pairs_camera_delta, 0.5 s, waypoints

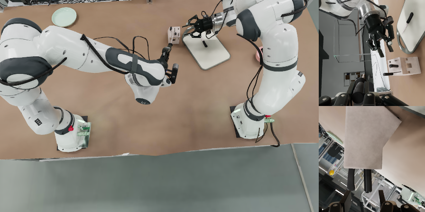R 161 -481 1150, -96 21 20, 26 91 31, 45. L 52 -305 956, 35 -82 45, -5 47 88, 16. Camera 1078, 0 -33 -94

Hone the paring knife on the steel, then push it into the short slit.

R: position x=+99 y=-8 z=-45 rotation rx=+22.0 ry=+18.1 rz=-26.1 grip=-1 | L: position x=+0 y=+0 z=+0 rotation rx=+0.0 ry=+0.0 rz=-0.1 grip=-16
